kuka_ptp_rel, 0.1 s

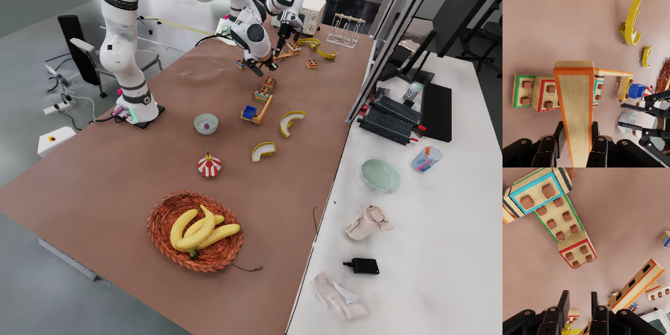R joints 33 20 7 -116 66 147 95, 472 -26 175, -3 65 -76, -94 24 25, 28. L joints -22 14 -13 -127 -80 144 19, 466 101 176, 3 -75 -66, 25 -63 73, 31. Camera 851 -1151 851, -20 55 -81, 90 43 7

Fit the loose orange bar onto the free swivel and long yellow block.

R: PTP_REL {A1 -0.86, A2 0.19, A3 1.36, A4 0.07, A5 1.79, A6 0.46, A7 3.22}
R: GRIP(27.2)
L: GRIP(0.2)
